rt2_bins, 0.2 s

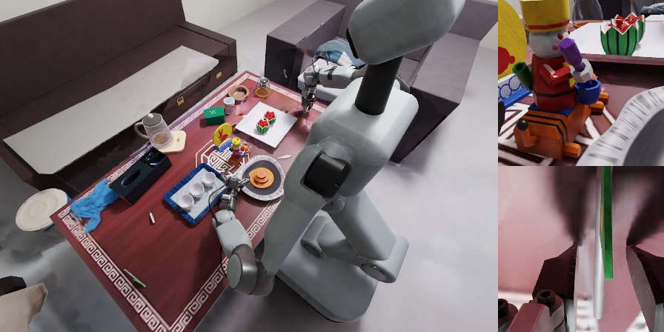R 400 -619 15, 4 -25 -97, 98 18 -1, 30. L 390 99 108, 50 -86 -8, -87 -50 0, 96. Camera -49 535 1035, 36 -43 -83, -76 -65 0

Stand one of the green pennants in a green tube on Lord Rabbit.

0 128 128 127 128 128 128 179 128 128 128 128 128 128 10
